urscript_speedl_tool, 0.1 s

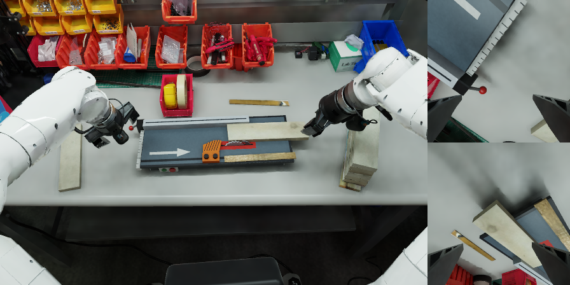R 240 733 583, -34 89 31, -62 4 -78, 80. L -306 762 581, -3 94 35, -76 21 -61, 81. Camera 874, -3 82 57, 100 4 0

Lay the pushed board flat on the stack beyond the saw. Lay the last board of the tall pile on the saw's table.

speedl(in_tool([-0.047, 0.016, 0.033, -0.17, -0.02, -0.40]), a=5) # right
rq_move(0) # right
speedl(in_tool([-0.033, 0.097, 0.021, 0.03, -0.01, 0.29]), a=5) # left
rq_move(1) # left
